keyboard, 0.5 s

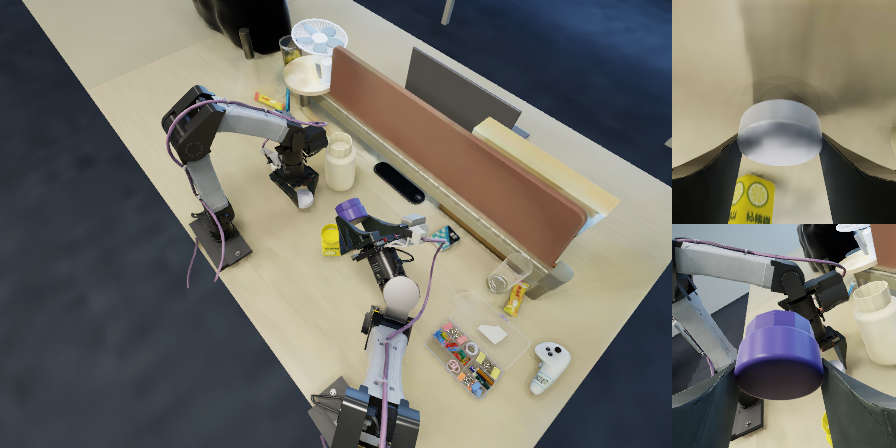R 30 587 359, -36 -29 88, 76 46 46, 59. L -108 838 590, -5 100 -4, 72 6 70, 60. Camera 877, -1 86 51, 100 1 0

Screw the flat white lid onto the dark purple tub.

R> x41 L> d32 r51 s42 k13 e5 l14 x41
